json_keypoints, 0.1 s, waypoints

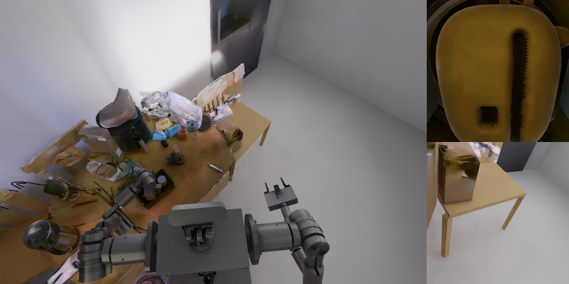R 310 -406 161, 93 1 -38, 14 -94 30, 82. L 366 305 34, -1 1 -100, -100 -5 1, 67. Camera -88 -36 1335, 51 -3 -86, -8 -100 -1
{"right": {"points": [198.6, -407.3, 206.3, 302.7, -357.8, 145.4, 316.6, -454.0, 176.3]}, "left": {"points": [366.7, 303.4, 154.1, 322.4, 302.4, 34.4, 409.4, 307.1, 33.9]}}

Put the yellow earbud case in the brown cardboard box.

{"right": {"points": [198.4, -408.6, 204.5, 302.4, -359.1, 143.4, 316.3, -455.3, 174.3]}, "left": {"points": [366.4, 303.5, 181.5, 321.9, 303.1, 61.7, 409.2, 307.7, 61.2]}}
